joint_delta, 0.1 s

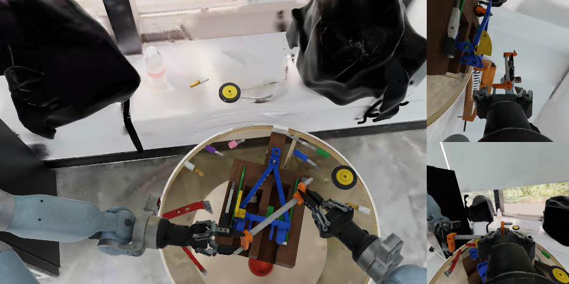R joints -147 -19 91 115 80 10 -13, 474 -58 293, 46 85 -26, 86 -50 -11, 9. L joints -26 -22 108 -115 -147 18 47, 318 25 260, 26 -96 6, 21 12 97, 86. Camera 129 17 1232, 37 15 -92, 39 -92 0

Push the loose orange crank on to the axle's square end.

R500500500500500500500491 L499499498497496499498501
